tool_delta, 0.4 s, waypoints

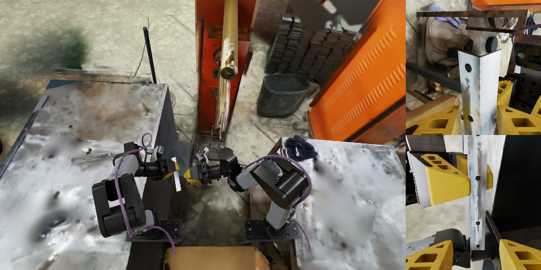R -54 823 268, -97 20 -12, 19 98 3, 35. L -112 832 303, 81 55 20, 53 -84 13, 26. Camera 921, 1 87 49, 100 -1 0

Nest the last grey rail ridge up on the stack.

R486508414500517506501 L544436385531522445475
